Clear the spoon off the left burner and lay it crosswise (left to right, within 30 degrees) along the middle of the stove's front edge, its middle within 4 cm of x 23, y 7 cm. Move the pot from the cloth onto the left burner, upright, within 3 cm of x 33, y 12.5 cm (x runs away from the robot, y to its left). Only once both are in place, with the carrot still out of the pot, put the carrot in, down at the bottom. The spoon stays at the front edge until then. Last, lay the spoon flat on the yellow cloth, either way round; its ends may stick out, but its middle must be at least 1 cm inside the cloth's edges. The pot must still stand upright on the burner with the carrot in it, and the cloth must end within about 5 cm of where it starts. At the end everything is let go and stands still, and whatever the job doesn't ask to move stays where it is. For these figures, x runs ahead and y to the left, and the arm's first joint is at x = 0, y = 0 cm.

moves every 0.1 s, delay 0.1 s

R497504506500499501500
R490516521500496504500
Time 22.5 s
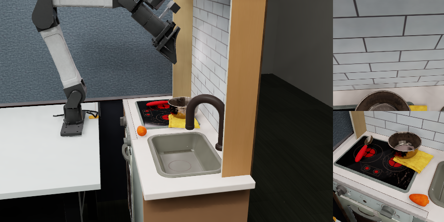C521 R506574555574567509513500401074

R477532540500491508500
R461550556500487513500
R446565559498487517500
R438567553495488517500
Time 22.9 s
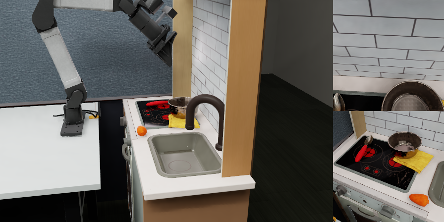C521 R499581570568571520527501404074

R438561541494490514500
R447549526494493510500
R465533512495497506500
R484518502497501503500
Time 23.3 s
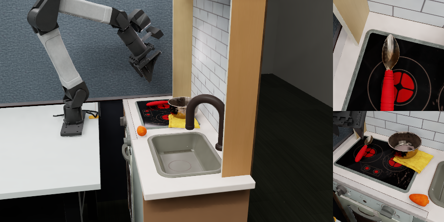C521 R480598584552581526542501409074

R495509497498503501500
R498507495498504500500
R497508495498503501500
R497508495498502501500
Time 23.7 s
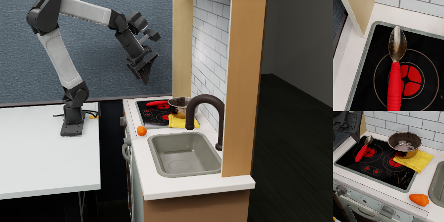C521 R477601586551582525543501410074

R496508495
R496507496
R497505497
R498502499
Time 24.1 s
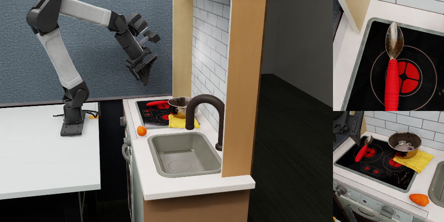C521 R477602585551583523541500409074

hold
hold
hold
R506507502500501499494
R512514504501501498494
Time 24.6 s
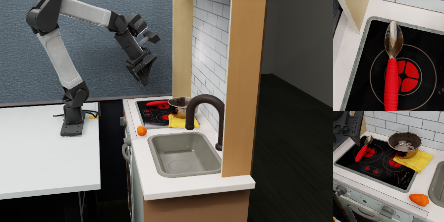C521 R476602585551583523541500409072

R522523508501501497486
R530530511502502497491
R531527511502502496494
R535526511503502494495
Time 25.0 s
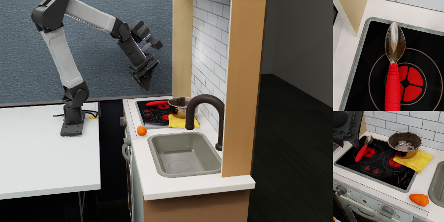C521 R479608587551583523541500409050

R538524513504501493487
R535521513503501493500
R528523510502500494500
R523522508502500495500
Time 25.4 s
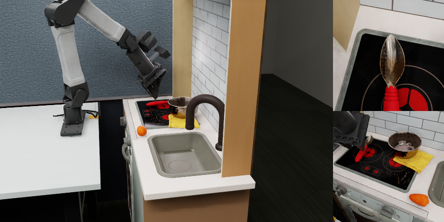C521 R487618589554581523538500408046

R518521504501500496500
R515519502
R511512500500500498485
R510506500500500498485
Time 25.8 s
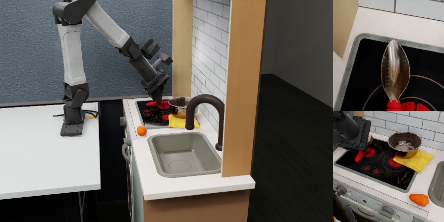C521 R491624592556579524538501408039

R508504498500500498495
R506504497499500499507
R504505496
R504505496
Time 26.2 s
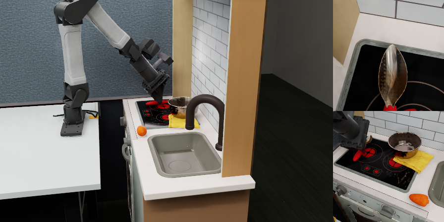C521 R492624592558577525538501408030

R503505496
R502503498
R502501499
R502501499500500500471
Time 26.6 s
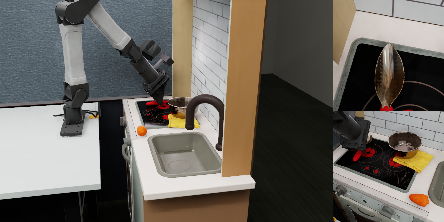C521 R493625592558578524538500408029

R501501499500500500471
R501501499500500500482
R501501499500500500483
R501501499499500500483
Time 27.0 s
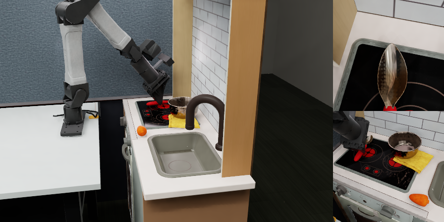C521 R493625592558578525539501408018

R501501499499500500483
R501494499
R501487499
R501479499
R501470499
R500472502
R500475504
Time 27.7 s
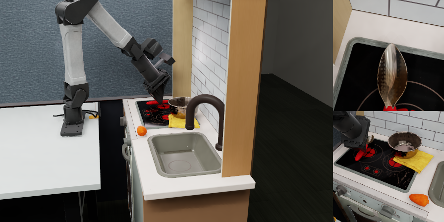C521 R493624590557579522538499408018

R499482504
R498486503
R499486504
R501485505503500498490
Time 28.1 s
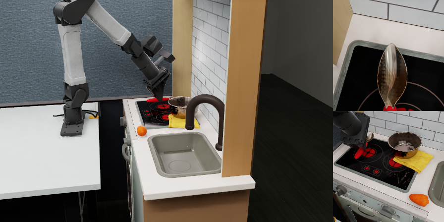C521 R493622590556580522538498408018

R502485506503500498490
R502488506503500498490
R500494504
R498500501
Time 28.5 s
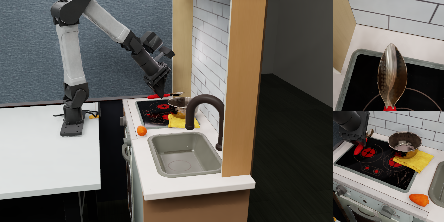C521 R494618591559578523538499408018

R498503500
R498503500
R498503501
R498503500
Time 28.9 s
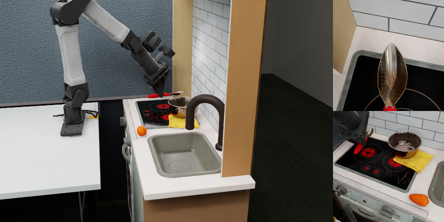C521 R494617591559577524538499407018

R498503500
R498503500
R498503500
R498503500
R499503500
R498503498499497501490
R497503497499495501490
R495503492499489501490
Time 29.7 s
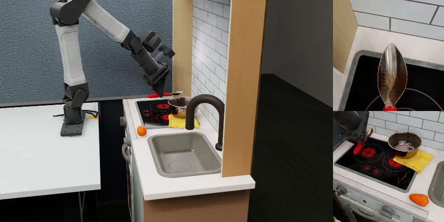C521 R494617591558578525538501408018

R493503487499483500490
R493500482500478499490
R494497483500474498490
R493496486500470497490
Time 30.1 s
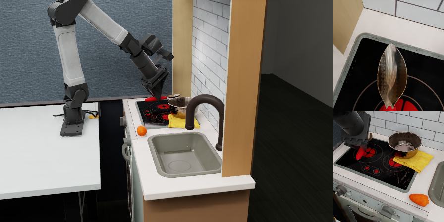C521 R491619587552579531550501413018

R491498487500468497490
R487501485500467499490
R486502484499467499490
R485502485499467499490
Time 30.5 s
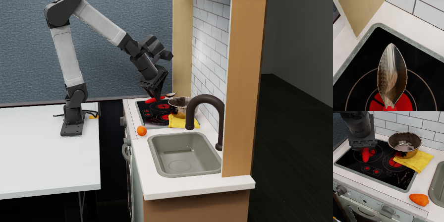C521 R490618581544578545570502429018

R484501486500466499490
R484500485500466499490
R486498485501466499490
R489497486501466498490
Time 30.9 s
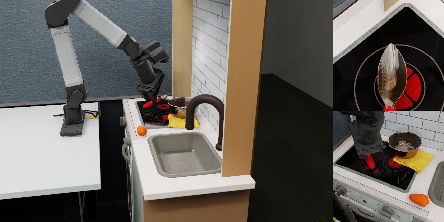C521 R485620575528578555587503451018

R490497487501467498490
R488499486501467499490
R486499485501467499490
R487500484501467499490
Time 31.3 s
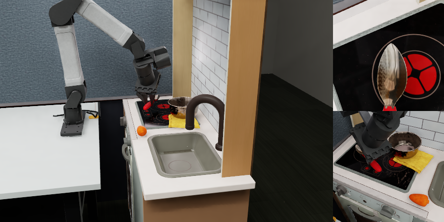C521 R483619570512578562598503478018

R486500484502467499490
R488505486502471499490
R489510488502475499490
R493515493502483498490
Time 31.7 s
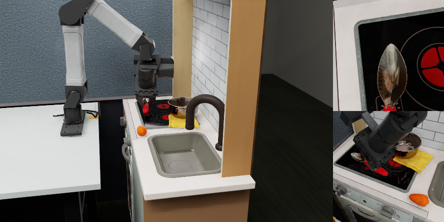C521 R480621565494577563600504505018

R498517497502489498490
R502512498501494497521
R502509498501496498521
R502505498500498498520
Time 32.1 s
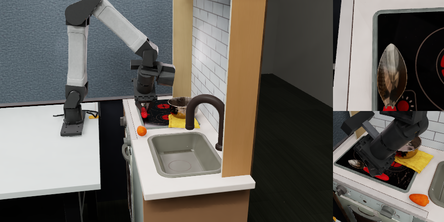C521 R478624564488577563599503516027

R502504498
R502504498
R501504498
R501492497
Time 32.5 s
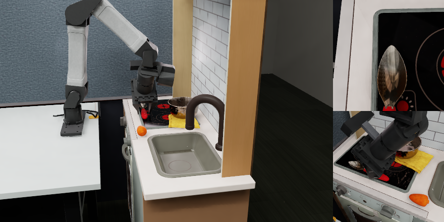C521 R478625564488577563598502517038

R501479496
R506461488500502500500
R512445479500505499500
R515443474500507498500
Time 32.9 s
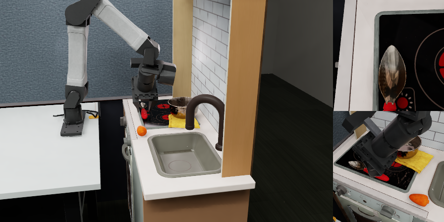C521 R480620562488576564599503516038

R510448473500507499500
R499467485500503502500
R494481494
R492491500
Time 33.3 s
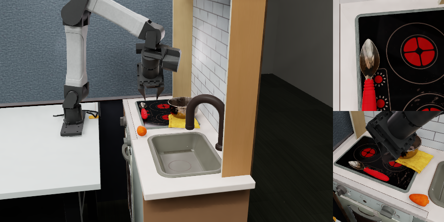C521 R486608554496576565600499508038

R495493500
R499493500
R500494500
R502494500
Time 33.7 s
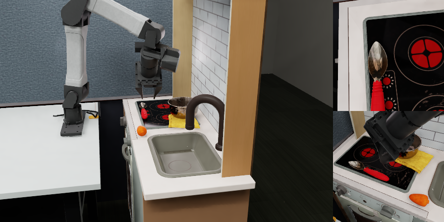C521 R483607555493576565600502508038

R502496499
R501497499
R500498499
hold
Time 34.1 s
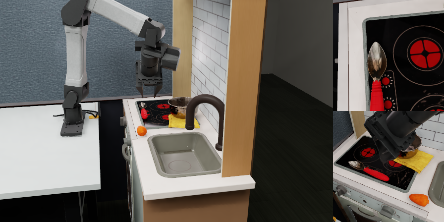C521 R484606554493576565600502509038

hold
hold
hold
hold
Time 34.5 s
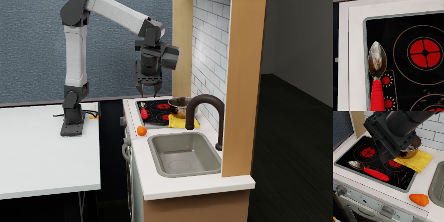C521 R484605554493576564600501509038

hold
R503501500498501498500
R511501498494504493500
R521501496489508487500
R529499496487513482500
R533498496487517480500
R535495495490519480500
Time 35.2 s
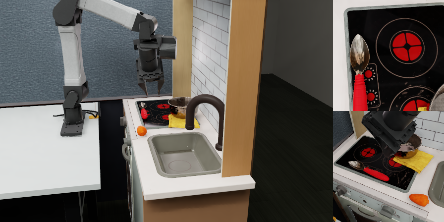C521 R488603554508582556599487504038

R531496495494517484500
R521501496497512491500
R511506497499508497500
R504509499500505500500
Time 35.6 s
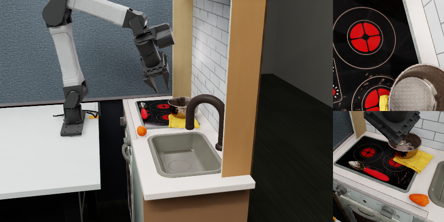C521 R497599553529583548595470493038

R499510501500503502500
R497510501501502502500
R497510502
R497508501
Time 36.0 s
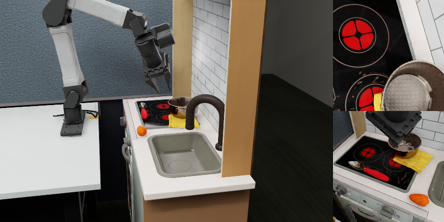C521 R498600552531583547595469491038

R499504501
hold
hold
R499502501
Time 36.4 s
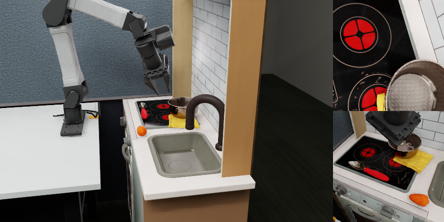C521 R497601552531583547595470490038

R499502501
R499501501
hold
hold
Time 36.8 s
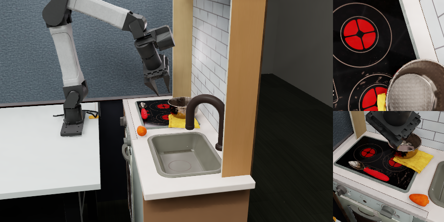C521 R497602552531583547595470490038

R502507507
R505513513
R510523520
R514531522
R514526514
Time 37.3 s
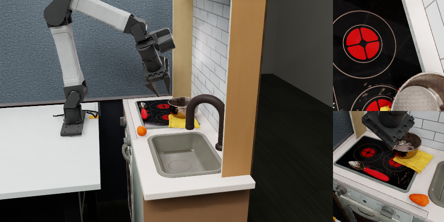C521 R498606558529582549595471492038

R515524507499503499500
R517522502498503498500
R516522501498503498500
R512523501
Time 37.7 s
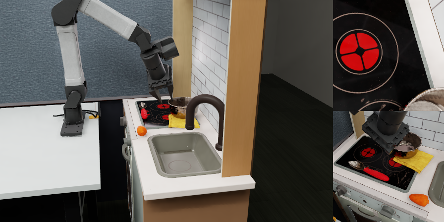C521 R500614562528583548596472491038

R509515499499502499484
R508507498499501498484
R506503497499501498495
R504503497499501499507
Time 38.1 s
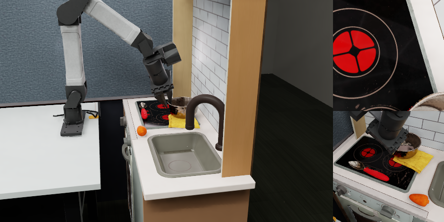C521 R502618562529583548595471491019

R502503497
R501503497
R500503497
R500503497
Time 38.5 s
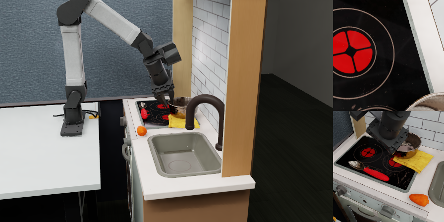C521 R503618562530582548595470491022

R500503498
R500502499499501501478
R500500499500500501478
R500499499500500500490
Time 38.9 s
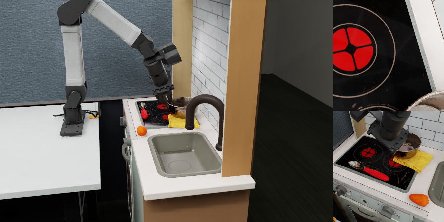C521 R503619562530583547595471491007

hold
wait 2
R500491501
R500483501
R500473501
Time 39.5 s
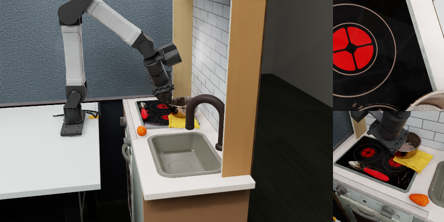C521 R503619562529583547595472490004

R502464500
R505466501500500497496
R505473501500500496496
R503482501500500497496
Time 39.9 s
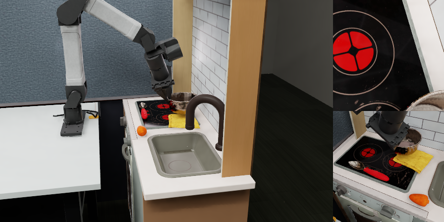C521 R502614562528584547596474490004

R502487500
R504487500500500496496
R506486500500500495496
R506486500501500495496
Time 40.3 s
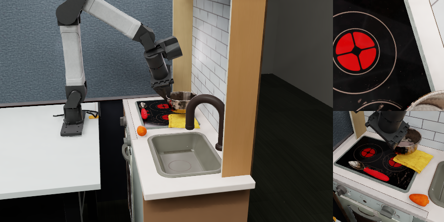C521 R501613562526585546596475490004

R506488500501500496496
R504493500
hold
R499502501
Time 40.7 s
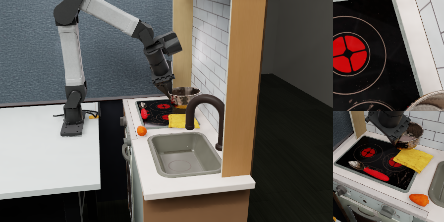C521 R503609562530583547595471490004

R499502501
R498502501
R498502501
R499502501
R499502501
R499502501
R499502501
R499502501
R492502509500497500496
R485503518500495500496
R476504528500492500496
R472503534500490499496
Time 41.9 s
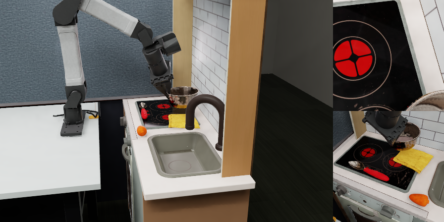C521 R501610565528583548596472493004

R473502534499490498496
R475503533499491498496
R476505532499492498496
R478506530499493498496
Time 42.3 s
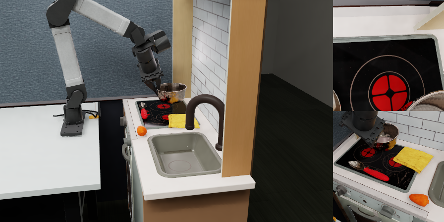C521 R490611577521583552596472507004

R483515523499495497496
R489523516499497497496
R497526507499500497496
R503524502499502497496
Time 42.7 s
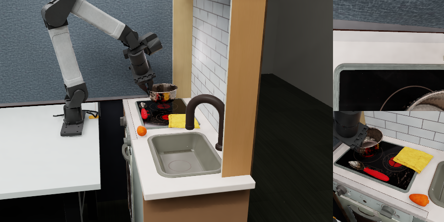C521 R482615585516583554595472515004

R509515501499502496528
R509510501499502497528
R506506500498501498524
R502507499
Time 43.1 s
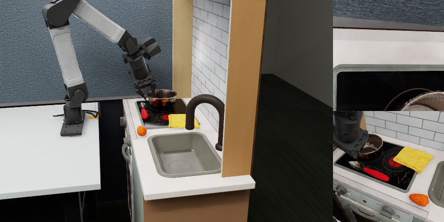C521 R484618586519581555594469514031

R500509497497501501500
R499509497497501501500
R497499495
R494487494
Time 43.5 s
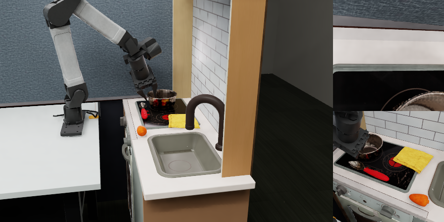C521 R484619586519582554594468514032

R490471488499501503511
R488455483499501504511
R492449480500500504520
R492455477500499506512
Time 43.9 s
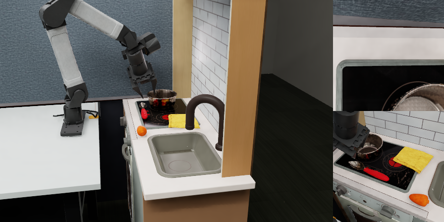C521 R483612583519583552595471513046

R487475482499498507507
R484491489499497508500
R484497495500497506500
R490495498501498503500
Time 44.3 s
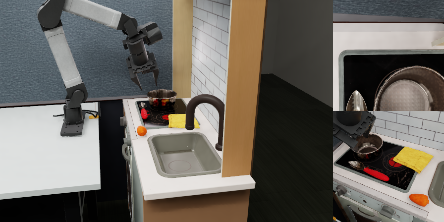C521 R482604578516584551596475513055

R495494500
R498493500
R499493500
R501493500
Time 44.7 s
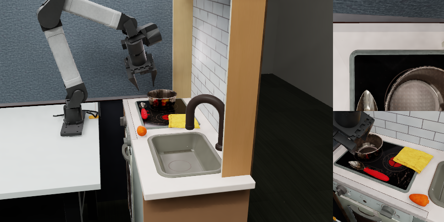C521 R480605578513585551596477514055

R502494501
R502497501
hold
hold
